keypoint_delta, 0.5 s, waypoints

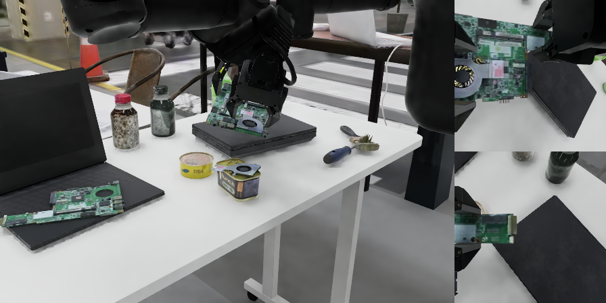R 5 242 954, -19 96 19, 97 21 -11, 36. L 49 262 837, -11 80 59, 97 22 -11, 61. Camera 413, 0 37 93, 100 0 0

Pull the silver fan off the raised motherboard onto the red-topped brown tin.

R500500500515503499484496502 L500507500476495503525506497
